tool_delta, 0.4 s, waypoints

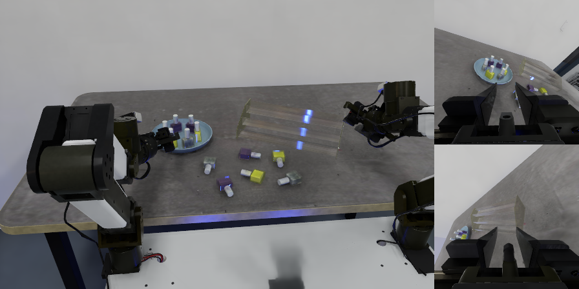R 363 451 817, -24 50 83, 81 57 -11, 39. L -139 462 764, 33 27 91, 89 -40 -21, 38. Camera 581, 0 53 85, 100 1 0

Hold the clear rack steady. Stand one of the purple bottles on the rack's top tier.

R550504552465471497499 L531468587504489517499
